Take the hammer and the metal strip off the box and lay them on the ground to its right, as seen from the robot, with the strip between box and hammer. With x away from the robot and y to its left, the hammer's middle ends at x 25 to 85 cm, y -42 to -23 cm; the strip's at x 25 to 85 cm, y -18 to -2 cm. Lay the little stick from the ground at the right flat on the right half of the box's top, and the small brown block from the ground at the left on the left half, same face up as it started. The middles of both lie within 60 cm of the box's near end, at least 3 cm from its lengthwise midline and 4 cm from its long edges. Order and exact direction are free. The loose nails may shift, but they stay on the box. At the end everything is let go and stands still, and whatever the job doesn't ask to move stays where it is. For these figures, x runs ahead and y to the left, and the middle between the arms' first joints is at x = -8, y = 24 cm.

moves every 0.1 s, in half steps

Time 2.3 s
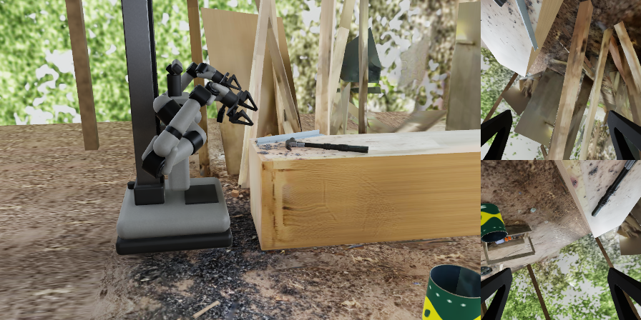C520 R516599640579560509520460589089e429630595 L498600767579561506459545579089e401629790

R496516482502502501500
R494528465504504500500
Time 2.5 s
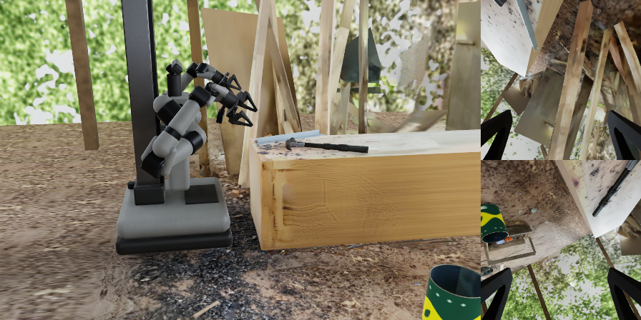C520 R516601638579561509521459589089e427631596 L498600767579561506459545579089e401629790

R488554437509512505500
R483570421511516506500e454570548
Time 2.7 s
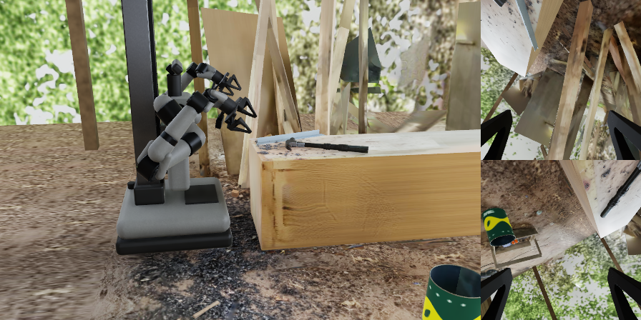C520 R514607632578562508525457587089e422636599 L498600767579561506459545579089e401629790

R478584409514520508500e450576560
R476582408514526508500
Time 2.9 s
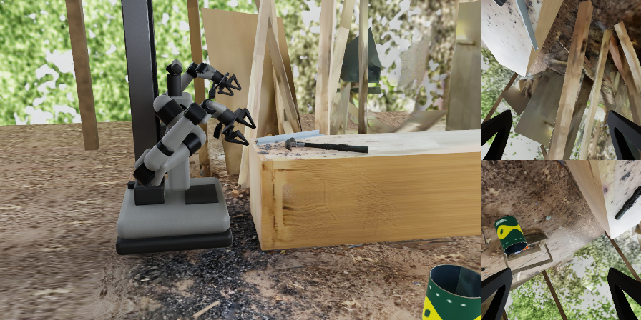C520 R512616623576564505532454583089e417643605 L498600767579561506459545579089e401629790

R474586409513530509500
R475596412516532513500
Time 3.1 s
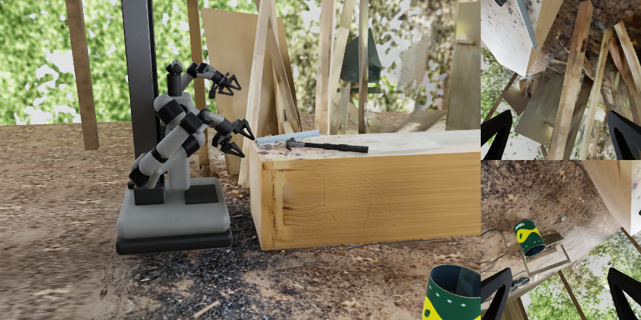C520 R510625614574567500543453577089e411648611 L498600767579561506459545579089e401629790

R471598414516536513491
R471598419518536514491e475544564
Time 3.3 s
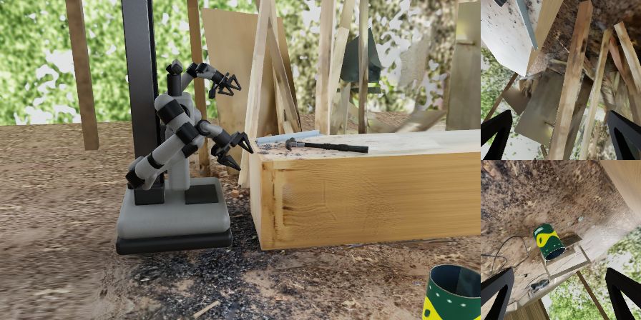C520 R507635606570571495554451568083e407651617 L498600767579561506459545579089e401629790

R469600422519540515489e484546564
R470600425518544514494
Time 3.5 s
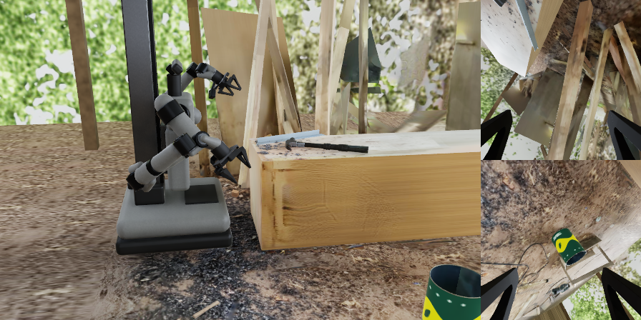C520 R505643601566575493563450560078e406655621 L498600767579561506459545579089e401629790

R468600428519546515490
R468606433521546516494
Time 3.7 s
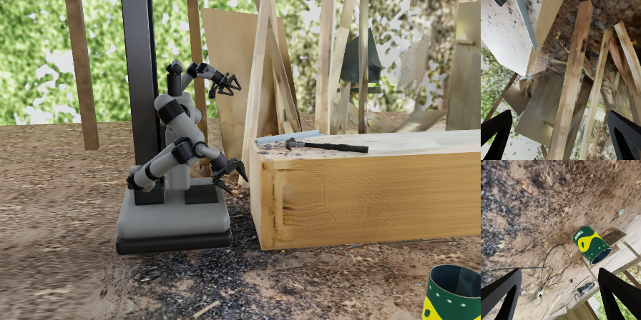C520 R502653594561579487574451546071e405658627 L498600767579561506459545579089e401629790

R463606433520548518491e509534552
R461608434520548518494e517536552
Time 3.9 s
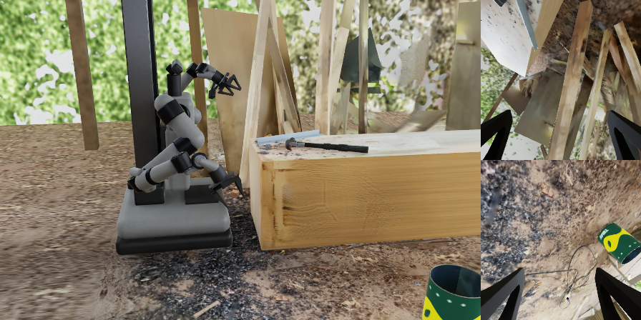C520 R498667586550585483585455526064e405661633 L498600767579561506459545579089e401629790

R460606438518550517490
R459606440518550517493
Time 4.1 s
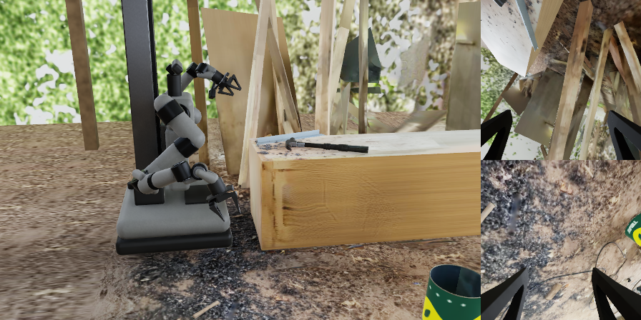C520 R494678580542589480591459508057e407664637 L498600767579561506459545579089e401629790

R458608443520548518490
R455608444519548519494
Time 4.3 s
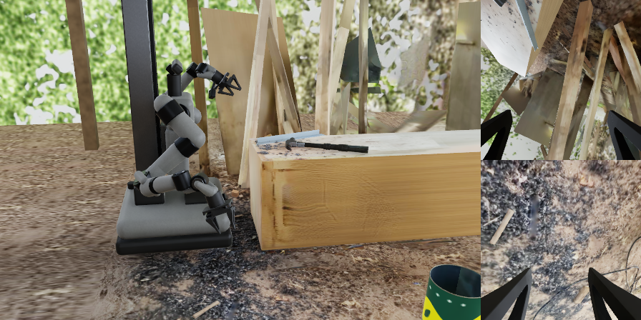C520 R490689574532593480593466490051e408666639 L498600767579561506459545579089e401629790

R455608449519546519494e538522518
R456608451520546518500e542520511
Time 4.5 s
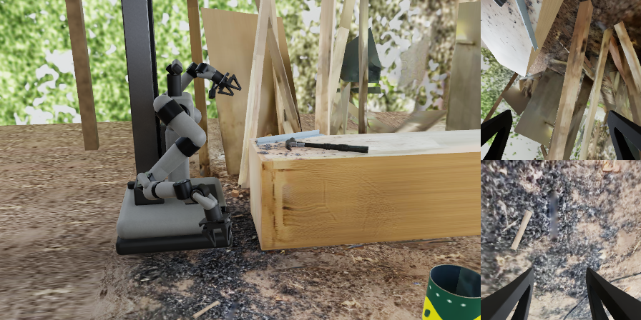C520 R486697570524595481593472478048e411668640 L498600767579561506459545579089e401629790

R456610454523548517500
R455610456522546518500
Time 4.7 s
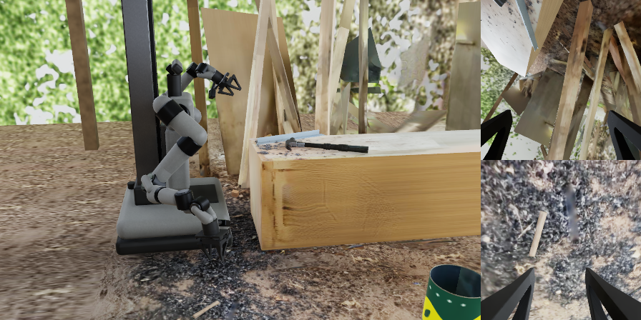C520 R482708566516598485589480460047e415669640 L498600767579561506459545579089e401629790

R459604458522542518500
R462598461521538516500
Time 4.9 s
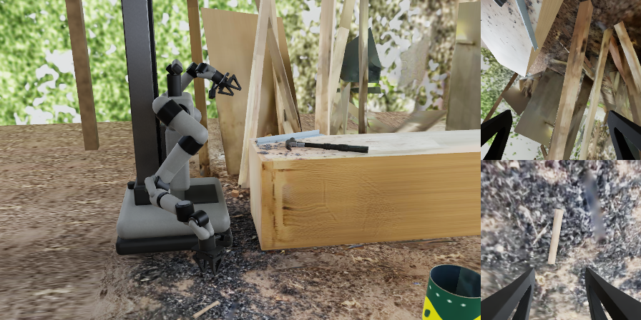C520 R475723561505600494581492441047e419670639 L498600767579561506459545579089e401629790

R474568468515528510500
R484550475510522507500e512494468
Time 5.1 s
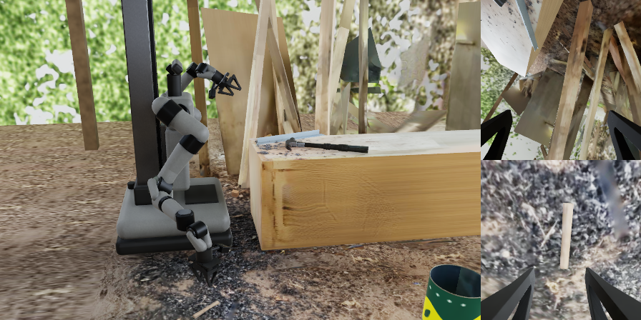C520 R472730559501600500575499433047e422670636 L498600767579561506459545579089e401629790

R496522486504510505500e502494476
R500506491
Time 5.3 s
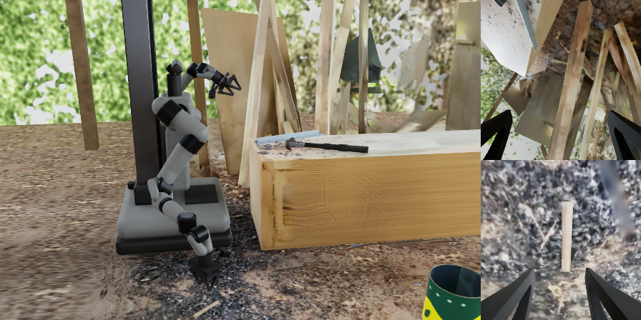C520 R472732558500600501573501431047e422670634 L498600767579561506459545579089e401629790

R500500496
hold
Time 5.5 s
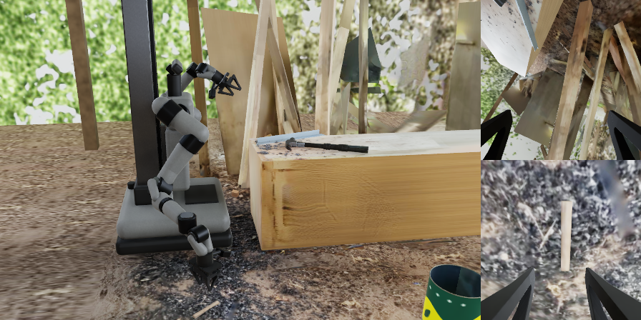C520 R472732558499600501573501432047e422670634 L498600767579561506459545579089e401629790

hold
hold
R501524494
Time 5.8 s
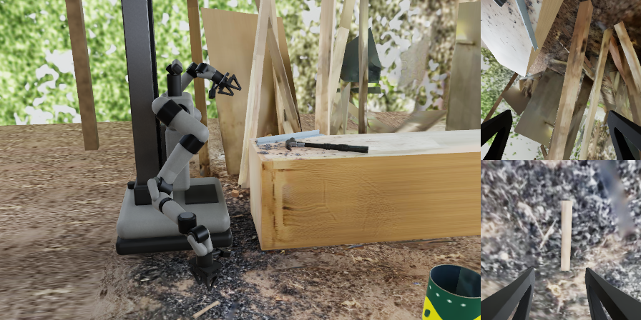C520 R472732557500600501573501431047e423669633 L498600767579561506459545579089e401629790

R506546489
R506570494
